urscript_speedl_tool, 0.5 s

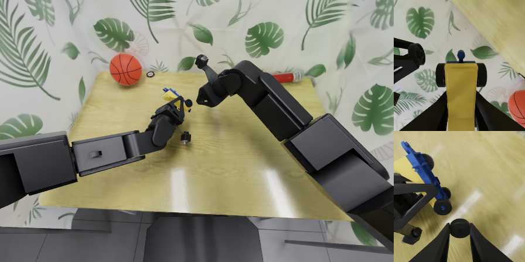R 15 443 382, -55 80 25, 61 18 77, 26. L -66 455 385, 36 7 93, -66 72 20, 30. Base. Camera 579, 0 86 51, 100 0 0

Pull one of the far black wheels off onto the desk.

speedl(in_tool([-0.102, 0.091, 0.018, -0.17, -0.18, -0.02]), a=5) # right
rq_move(254) # right
speedl(in_tool([0.000, 0.000, 0.000, 0.00, 0.00, 0.00]), a=5) # left
rq_move(255) # left
set_base([0.000, 0.000, 0.000])
